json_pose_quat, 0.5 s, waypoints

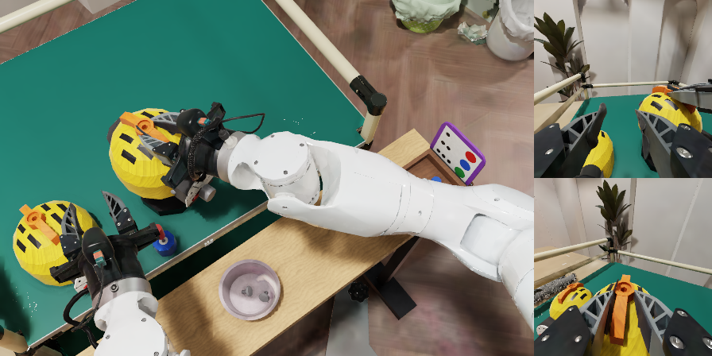R 607 23 238, 83 46 -31, 49 -87 1, 30. L 536 153 235, 97 -12 -21, -12 -99 -1, 44. Camera 141 101 964, 36 -23 -90, -54 -84 0
{"right": {"position": [0.607, 0.023, 0.238], "rotation": [0.143, -0.782, -0.208, -0.571], "gripper": 0.030}, "left": {"position": [0.536, 0.153, 0.235], "rotation": [0.037, 0.775, -0.050, 0.629], "gripper": 0.044}}

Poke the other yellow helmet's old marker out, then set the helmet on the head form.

{"right": {"position": [0.607, 0.022, 0.221], "rotation": [0.143, -0.784, -0.207, -0.567], "gripper": 0.000}, "left": {"rotation": [0.037, 0.776, -0.049, 0.628]}}
